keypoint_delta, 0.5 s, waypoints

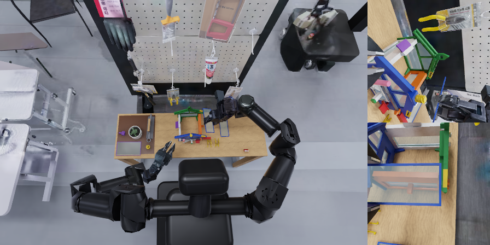R 154 1128 377, -34 94 -9, 93 35 7, 56. L -73 1150 246, 46 33 82, 87 0 -48, 17. Camera 1354, 0 95 32, 100 0 0

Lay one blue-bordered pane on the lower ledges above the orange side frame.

R495524500504492496423474488 L501500500496501501504501497
